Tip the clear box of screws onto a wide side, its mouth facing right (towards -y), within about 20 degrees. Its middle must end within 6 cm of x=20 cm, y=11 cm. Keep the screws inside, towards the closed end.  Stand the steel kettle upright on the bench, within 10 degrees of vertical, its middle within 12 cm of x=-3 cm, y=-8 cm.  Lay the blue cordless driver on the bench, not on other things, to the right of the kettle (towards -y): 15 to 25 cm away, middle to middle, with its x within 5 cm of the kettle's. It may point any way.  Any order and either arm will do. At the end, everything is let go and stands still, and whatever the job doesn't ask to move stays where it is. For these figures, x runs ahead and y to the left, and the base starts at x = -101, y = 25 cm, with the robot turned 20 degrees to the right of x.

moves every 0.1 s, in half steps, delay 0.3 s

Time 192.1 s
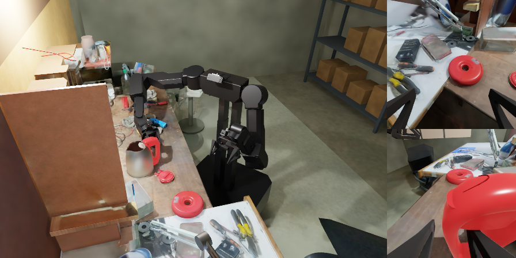C534 R453744560556521420417505444042e412691661 L530721503444546431425507566099e597765553

hold
R501504502
hold
R501504502
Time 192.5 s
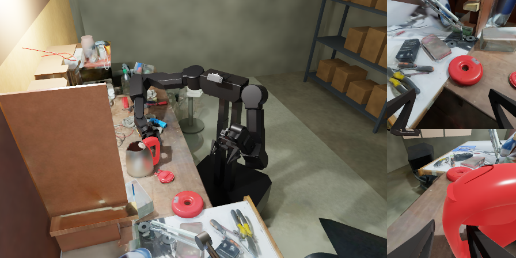C534 R453746560556522420417506444042e412692661 L530721503444546431425507566099e597765553

R501504502
R501504502
R492500513
R481496525
R465488544
R447484561
R453486544501506504500
R463486545503502508507
R474480557504496509507
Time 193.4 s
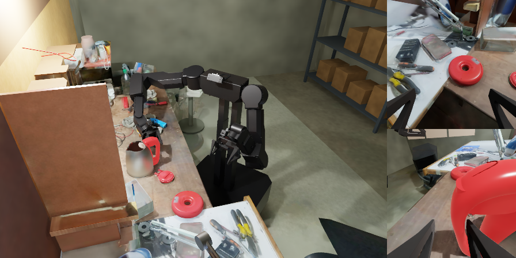C534 R452746565558522422419507442042e413691664 L530721503444546431425507566099e597765553

R469476553503500508505
R477478562506498513506
R496482568510490518506
R501474565507490514500
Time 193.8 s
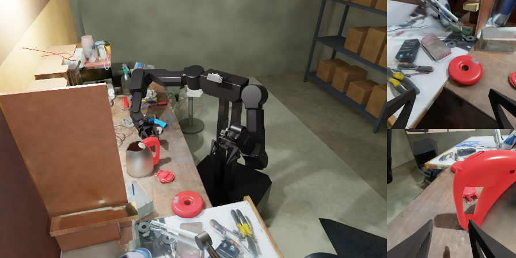C534 R445745575557526422419506442048e414688674 L530721503444546431425507566099e597765553

R502478567509490516506
R510482571511488519506
R510478568509488516500
R510480568509488516500
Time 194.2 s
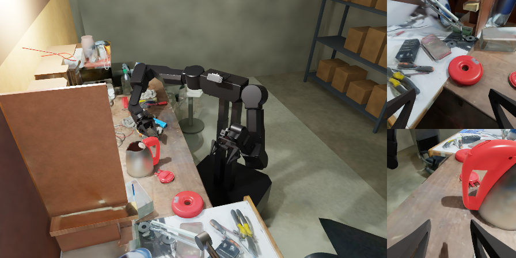C534 R442744588557540428421502438054e417683685 L530721503444546431425507566099e597765553

R509482569511488519500
R509480566510488518500
R509482566510490518500
R509484566509488520500
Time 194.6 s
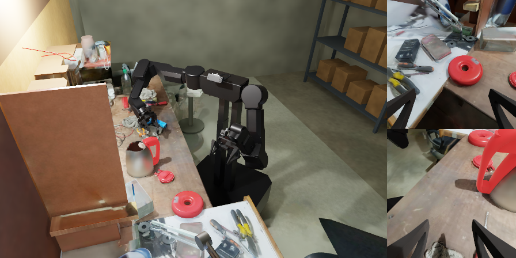C534 R443745603557554439427500432057e421680695 L530721503444546431425507566099e597765553

R510484564508488519500
R509488562508488519500
R511492565509486520500
R510492561508488519500
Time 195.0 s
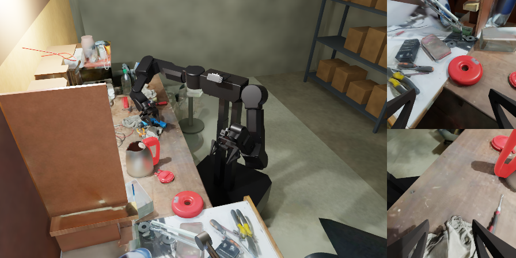C534 R443745615555567449432500427057e425678704 L529721503444546431425507566099e597765553

R509494562508488519500
R509496566509488520500
R510496561508490519500e537482540
R512494553506490515500e533480533
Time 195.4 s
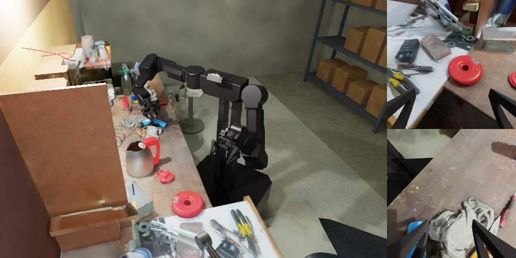C534 R443746631548579463439500420057e432677713 L529721503444546431425507566099e597765553

R518502551510488510500
R514498541507492510500
R512496531504494509500
R510496525503494508500
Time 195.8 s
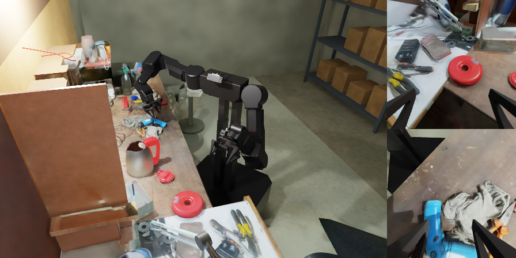C534 R443748643540588473445499416057e437674719 L529721503444546431425507566099e597765553

R509494520502494506500
R508494519502496506500
R509494516
R509496516501496504500
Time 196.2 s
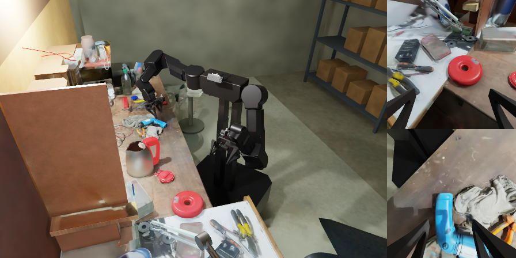C534 R444748649537591478448500414057e440674722 L529721503444546431425507566099e597765553

R509496516502496506500e513484508
R511494512e512482506
R514496513
R509496506
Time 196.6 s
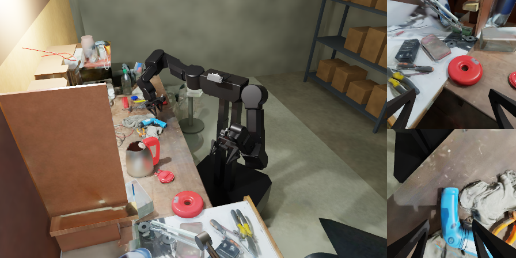C534 R443749652533592481450500414057e442673723 L529721503444546431425507566099e597765553

R509496503
R509496503
R509496503
R511496505
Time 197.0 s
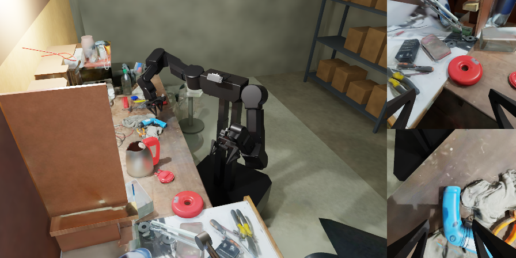C534 R444749653533593482450500413057e442671723 L529721503444546431425507566099e597765553

R509496503
R509496503
R509496503
R512496504
R509496503
R511496505
R509496503
R511510502
R512526499
R517546500502500499500
R519558496
R524562496501498494500
R525560497501498494500
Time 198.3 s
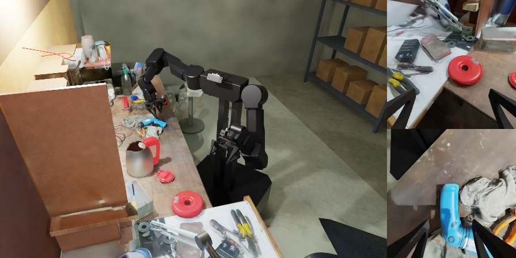C534 R442752653530593480448498414057e441672723 L529721503444546431425507566099e597765553

R519550504
R517542503501498494500
R511530502
R507522503
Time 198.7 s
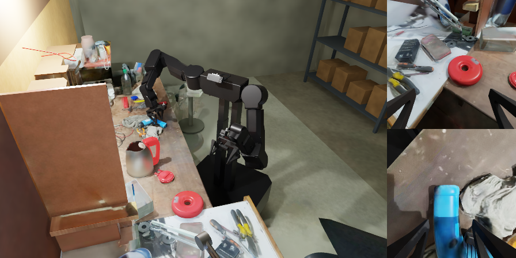C534 R444764652529593480448498415057e437673718 L529721503444546431425507566099e597765553

R501510502502500499460
R502504503502500499460
R503500501502500499460
R502500503502500499460
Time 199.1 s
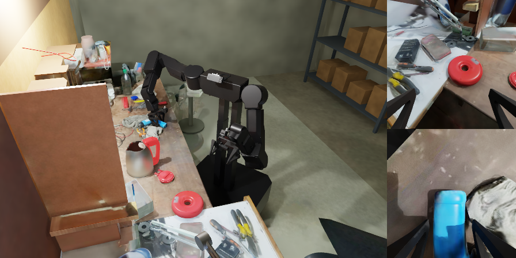C534 R445770652531593480449499414051e434674715 L529721503444546431425507566099e597765553

R502500503502500499461
R502500503502500499461
R501486502
R501472502
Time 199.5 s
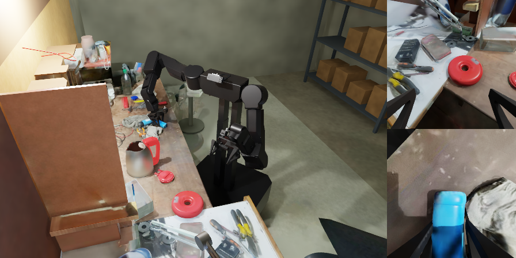C534 R445770651532593480449499414039e434674715 L529721503444546431425507566099e597765553

R502450496
R499432491494502502490
R491422487491504504490
R500420486491502504490e533476531
R503434486491498504490e526478521
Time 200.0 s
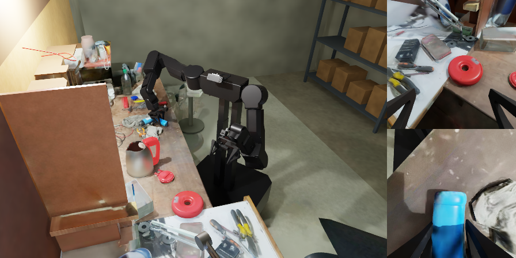C534 R446766653534593485450505413039e435673716 L530721503444546431425507566099e597765553

R509450496
R512470499
R508482497
R509490499
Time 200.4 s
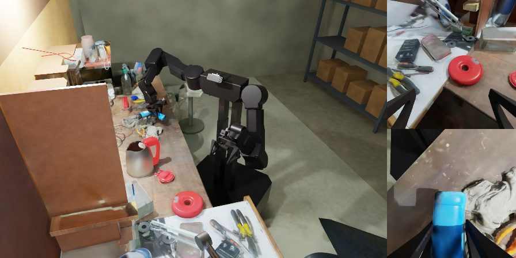C534 R444754652531593482449501414039e440670720 L530721503444546431425507566099e597765553

R510490500
R510490500
R510490500
R510490500
R510490500
R506492498
R505494497
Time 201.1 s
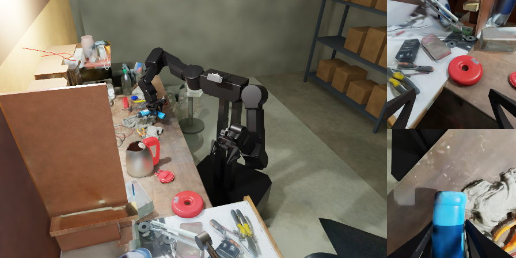C534 R444752652531593482449500414039e441670721 L530721503444546431425507566099e597765553

R502496499
R503496498
R501496497
R502496499
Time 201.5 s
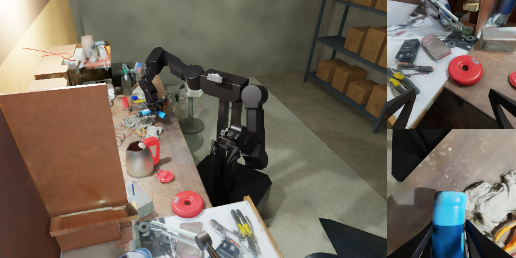C534 R445751652531593481449500414039e441670721 L530721503444546431425507566099e597765553

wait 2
R493498483
R485498467500502500490
R473500443499504498490
R463504428
R462504441498504501490
R462504441498506501490
R464502437499508498490
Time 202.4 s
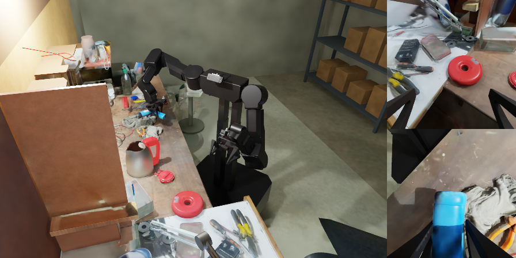C534 R445750648532593481449501414039e438671719 L529721503444546431425507566099e597765553

R458504425499506498490
R457502420499506498490
R455502421498506501490
R455500424498506501490
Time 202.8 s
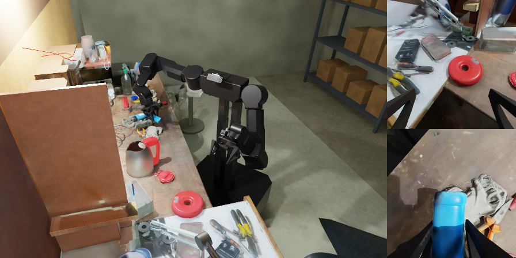C534 R438750635532593481447501415039e430676709 L529721503444546431425507566099e597765553

R454494420496506501490
R454490415494508502490
R454492420497508502490
R457498420498506501490e475530435
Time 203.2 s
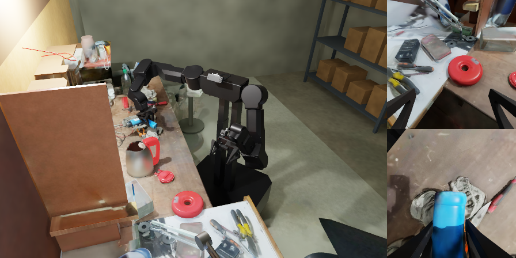C534 R433752622532593481445502417039e422682698 L529721503444546431425507566099e597765553

R456502419497506499490e477530431
R460504418496508498490
R460514428500508500490
R459514426498508501490
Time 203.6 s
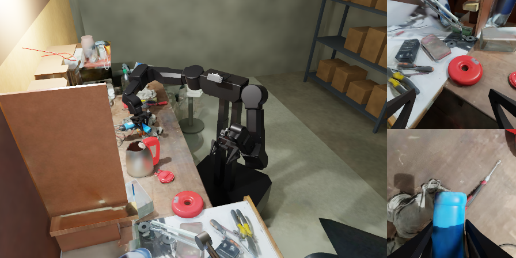C534 R425751608530593480442501418039e417686687 L529721503444546431425507566099e597765553

R458510425497506502490
R457518427497506502490
R459522431497506502490
R467518445498506501490
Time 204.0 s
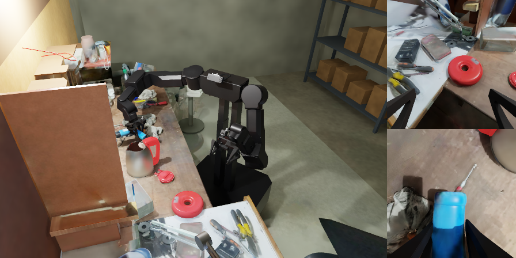C534 R421755598531593479440502420039e414691676 L529721503444546431425507566099e597765553

R478526464
R483532475
R486534480
R492522481
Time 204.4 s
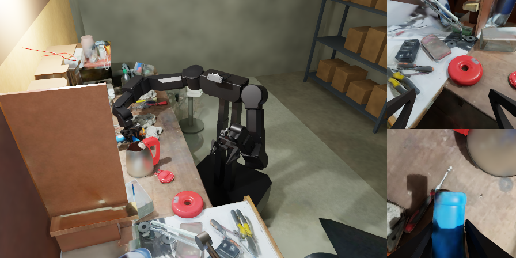C534 R415759586529593477438500421039e413695664 L529721503444546431425507566099e597765553

R494514485
R492512488
R494516492
R499518491
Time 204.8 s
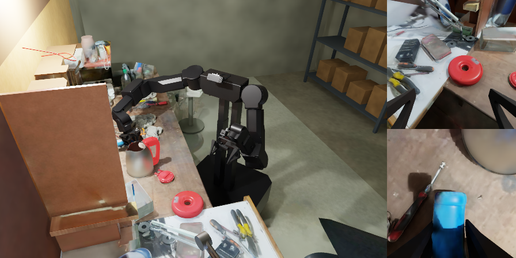C534 R413765584530593478438501422039e413699661 L530721503444546431425507566099e597765553

R500514490e499496488
R498512489e499494488
R492508491
R490498485498502504523
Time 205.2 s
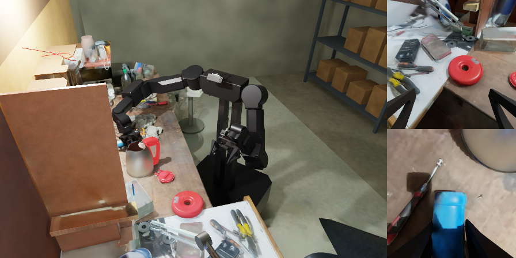C534 R413767584529593478438501422039e413700661 L530721503444546431425507566099e597765553

R491496487498502504523
R494496487499502503521
R494500492499500503505
R496500491
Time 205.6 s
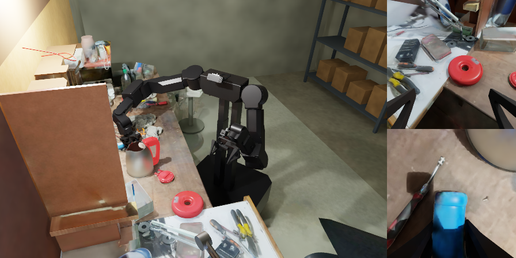C534 R414770584530593478438502422048e413700660 L530721503444546431425507566099e597765553

R496500491
R497500492
R497500492
R497500492
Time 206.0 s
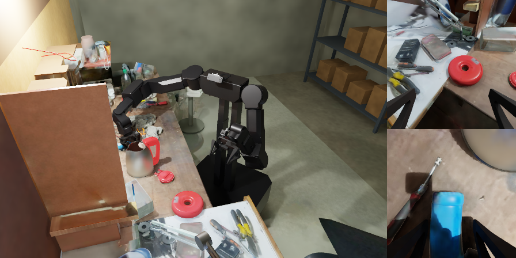C534 R413770584530593477437501422060e413700660 L530721503444546431425507566099e597765553

R497500492
R497500492
R497500492
R497500495
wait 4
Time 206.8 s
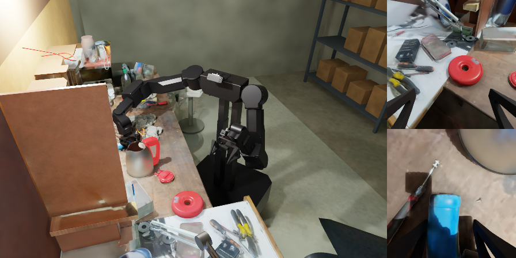C534 R413769582529593476437500422060e413700659 L530721503444546431425507566099e597765553

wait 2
R500486500
R502472499
R504446502
R502432511
R501424533
R500426553
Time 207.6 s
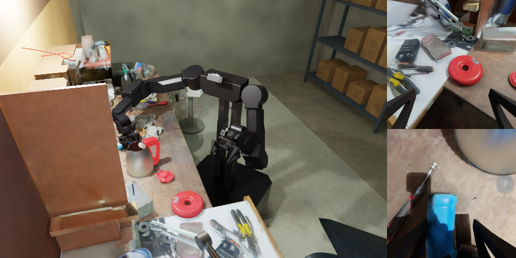C534 R413766581529593476437500423060e413698659 L530721503444546431425507566099e597765553

R503446571
R503460575
R509468574
R509472566
